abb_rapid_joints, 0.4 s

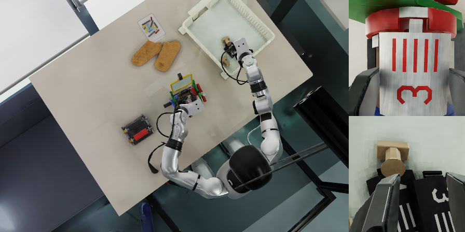R joints -69 -40 2 48 13 55 6, 460 -315 113, 76 -25 -60, -16 -97 20, 32. L joints -91 50 -71 4 -30 30 -47, 356 13 120, 29 -53 -79, -91 11 -41, 50. Camera 188 191 1474, 11 -7 -99, -55 -84 0
T_ROB_R: MoveAbsJ [-69.3,-40.3,1.6,47.7,12.6,55.3,6.4], vmax, fine, tool0;
T_ROB_R: g_MoveTo 31.6;
T_ROB_L: MoveAbsJ [-91.1,50.0,-71.2,3.8,-30.5,30.4,-46.6], vmax, fine, tool0;
T_ROB_L: g_MoveTo 49.8;

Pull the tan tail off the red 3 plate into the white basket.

T_ROB_R: g_MoveTo 32.7;
T_ROB_L: MoveAbsJ [-96.6,44.8,-75.0,1.9,-29.0,44.3,-45.6], vmax, fine, tool0;
T_ROB_L: g_MoveTo 37.9;
